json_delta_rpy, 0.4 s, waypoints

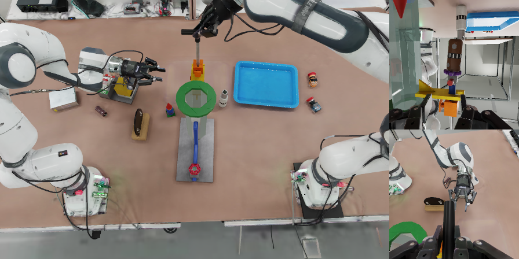R 383 -5 517, 3 61 -79, 100 -7 -2, 17. L 420 154 237, -24 -97 0, 97 -24 0, 41. Camera -194 11 1120, 37 1 -93, -3 -100 -2

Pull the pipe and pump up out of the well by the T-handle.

{"right": {"position": {"x": 1.5, "y": -0.2, "z": -17.2}, "rotation": {"roll": 0.4, "pitch": -1.3, "yaw": -0.1}, "grip": 0.00}, "left": {"position": {"x": 0.3, "y": 0.3, "z": 0.0}, "rotation": {"roll": 0.0, "pitch": 0.0, "yaw": -0.1}}}
